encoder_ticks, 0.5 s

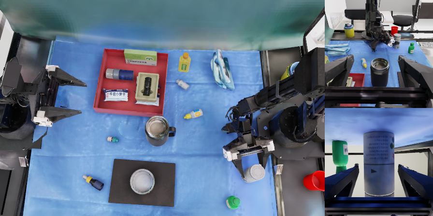R joints -10 12 64 59 69 16, -146 -322 56, -84 -23 -49, 26 -97 1, 59. L joints -2 -59 69 1 -8 -1, -9 185 301, -3 -100 -6, -100 3 -1, 69. Camera -272 -29 942, 35 0 -94, 3 -100 1
1938,2185,2776,2721,2828,2233,59,2028,1374,2838,2055,1956,2042,69

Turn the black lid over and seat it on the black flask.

1896,2153,2754,2659,2879,2266,60,2028,1374,2838,2055,1956,2042,69
